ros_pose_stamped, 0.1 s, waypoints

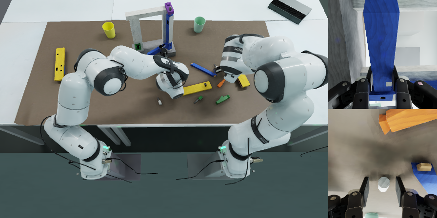R 502 -349 14, 52 24 -82, -41 91 0, 42. L 592 15 97, 96 27 2, -2 -2 100, 32. Camera -226 3 1034, 40 0 -92, -1 -100 0
right_pose: {position: {x: 0.5021, y: -0.3494, z: 0.0137}, orientation: {x: -0.200, y: 0.932, z: 0.064, w: 0.295}}
right_gripper: {position: 0.0420}
left_pose: {position: {x: 0.5917, y: 0.0151, z: 0.0966}, orientation: {x: 0.425, y: 0.555, z: 0.574, w: 0.426}}
left_gripper: {position: 0.0325}

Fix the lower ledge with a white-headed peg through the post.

right_pose: {position: {x: 0.4986, y: -0.3489, z: 0.0170}, orientation: {x: -0.202, y: 0.931, z: 0.063, w: 0.296}}
right_gripper: {position: 0.0435}
left_pose: {position: {x: 0.5924, y: 0.0113, z: 0.0956}, orientation: {x: 0.427, y: 0.556, z: 0.570, w: 0.427}}
left_gripper: {position: 0.0003}
